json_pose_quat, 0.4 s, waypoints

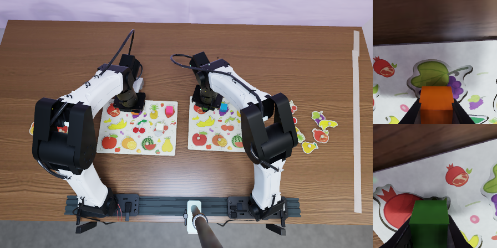R 364 -80 25, -2 -1 -100, -29 -96 1, 24. L 344 192 27, -3 1 -100, -9 -100 -1, 24. Camera 60 0 795, 29 -1 -96, 1 -100 1
{"right": {"position": [0.364, -0.080, 0.025], "rotation": [0.004, 0.989, -0.146, -0.009], "gripper": 0.024}, "left": {"position": [0.344, 0.192, 0.027], "rotation": [0.004, -0.999, 0.043, 0.017], "gripper": 0.024}}

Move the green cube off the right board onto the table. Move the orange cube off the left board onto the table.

{"right": {"position": [0.405, -0.106, 0.081], "rotation": [0.000, 0.989, -0.146, -0.001], "gripper": 0.018}, "left": {"position": [0.389, 0.212, 0.085], "rotation": [0.004, -0.999, 0.039, 0.004], "gripper": 0.018}}
